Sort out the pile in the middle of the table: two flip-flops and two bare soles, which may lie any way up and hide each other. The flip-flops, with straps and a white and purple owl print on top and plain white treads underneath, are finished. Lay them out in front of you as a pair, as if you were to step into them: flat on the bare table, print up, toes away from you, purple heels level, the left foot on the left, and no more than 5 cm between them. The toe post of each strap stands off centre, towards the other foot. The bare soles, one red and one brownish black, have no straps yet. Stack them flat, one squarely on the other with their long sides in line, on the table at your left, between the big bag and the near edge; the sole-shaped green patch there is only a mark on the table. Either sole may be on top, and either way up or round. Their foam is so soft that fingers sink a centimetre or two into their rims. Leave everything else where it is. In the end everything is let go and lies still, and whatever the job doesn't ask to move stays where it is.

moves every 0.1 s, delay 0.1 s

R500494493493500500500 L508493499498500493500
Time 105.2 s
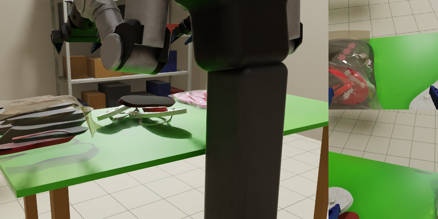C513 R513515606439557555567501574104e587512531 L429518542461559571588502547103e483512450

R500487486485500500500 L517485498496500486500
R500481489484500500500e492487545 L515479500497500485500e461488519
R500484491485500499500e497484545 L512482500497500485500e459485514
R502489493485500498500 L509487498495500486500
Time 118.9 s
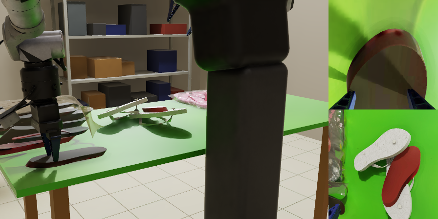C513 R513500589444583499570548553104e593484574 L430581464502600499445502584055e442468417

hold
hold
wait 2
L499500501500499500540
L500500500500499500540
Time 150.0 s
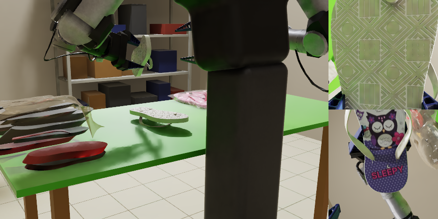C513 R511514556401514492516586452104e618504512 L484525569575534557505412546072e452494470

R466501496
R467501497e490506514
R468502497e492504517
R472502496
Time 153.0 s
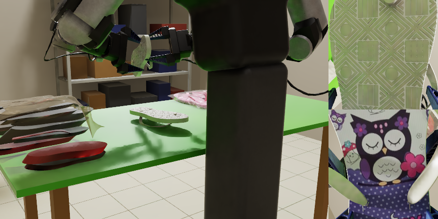C513 R483517553401514493516586451070e608509525 L483525569575534557505411546099e452494470

hold
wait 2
R511503504502499499490 L489495491
R523506507504499497490 L478490482
R522507510503501496490 L478492484
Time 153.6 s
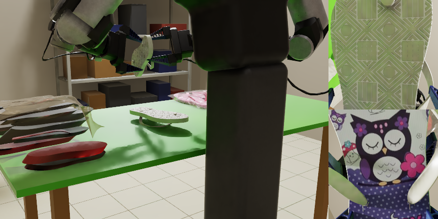C513 R486518553402515491517587453070e610508526 L481523566575534557505411546102e451493469

R514510509506501495490 L480493485500499502500
R512515511509500493490 L475491481500500503500
R512516513509500492490 L472491480500499504500
R511517513510499491490 L473493480501499508500
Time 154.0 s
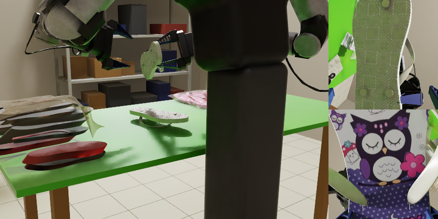C513 R493523557403525493525589461070e615505528 L471519559573536558507411546102e447490463

R510516513512499490490 L472494479501499512500
R507511510509499492490 L479495485500499510500
R506511508509498492490 L481497486500499509500
R508517510512497489490 L477498483501499512500
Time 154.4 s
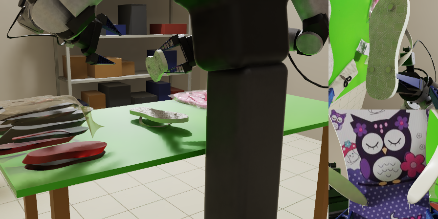C513 R497530561408538496538589474070e617503532 L462517552567545559519413545102e442486455

R508517510513496488490 L474498483501499514500
R507516510513495487490 L478498485501499513500e497495485
R507516510513495487490 L480499486501499512500e498496486
R507515509513494488490e492500513 L481499487500499510500
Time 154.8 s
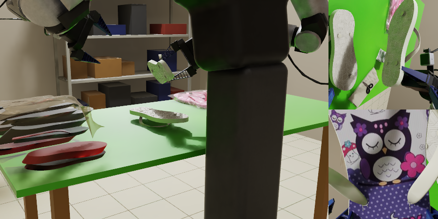C513 R501538566417556500556583493070e617502539 L452516546557556561534417544102e440483448

R507516508512494487490 L481499488500499510500
R505515509511494487490 L482499488500500510500
R505515509511493487490 L483500488500500509500
R507516510511493487490 L483500489500500508500
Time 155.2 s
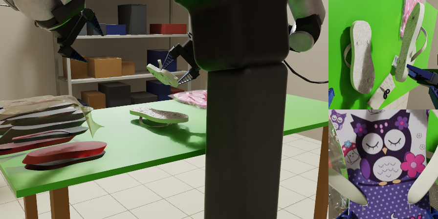C513 R504545569429571504571570512070e613501545 L444516541548563561545422544102e439480443

R507517510510493486490 L484500489500500507500
R507518510510493486490 L485499490500499507500
R507518510510492486490 L486500490500499506500
R508519510509491486490 L487500491500500505500
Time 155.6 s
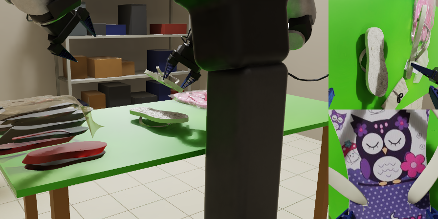C513 R508552573445583509581551530070e607500552 L438515537541567562552427544102e438478439

R508519511508491486490 L488500492499500505500
R509520512508492485490 L489500492499500504500
R508522512508492485490 L492500493
R507523511507491485490 L493501494500500502500
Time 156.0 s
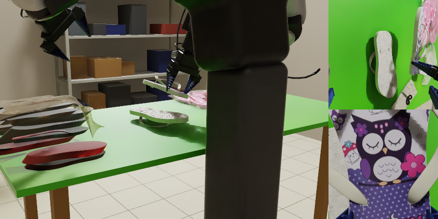C513 R511561578462591514585528545070e600498558 L434515535537569562556430544102e437476437

R509526511507491485490 L493501496
R508526511506492486490e477502502 L495501497
R506518507503495491490 L496500498
R503515504502498496490 L498500498
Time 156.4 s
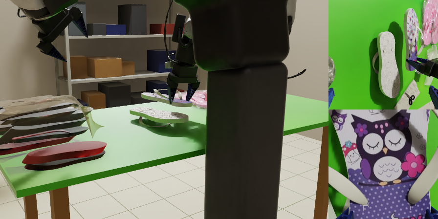C513 R515571581478596519582507557070e591498560 L432515533536570562557431544102e437476437

R502516504502498497490 L498500498
R501516501500498497490 L498500499
R500512502 L499500499
R500510502501499499490
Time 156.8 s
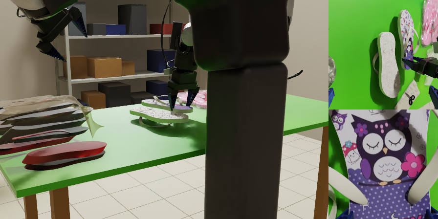C513 R516577582482596519581503559070e589499560 L432515533536570562557431544102e437476436

R500508502 L499500498
R501507501501499498490
R500506502
R500506501
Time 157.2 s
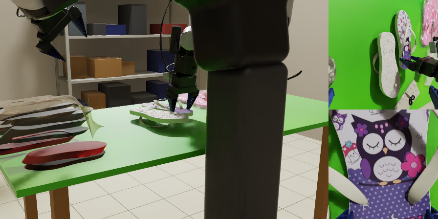C513 R516580583483597520580501560070e588500559 L432515533536569562557431544102e437475436

R500506502
R500505501
R501503501
R501502501
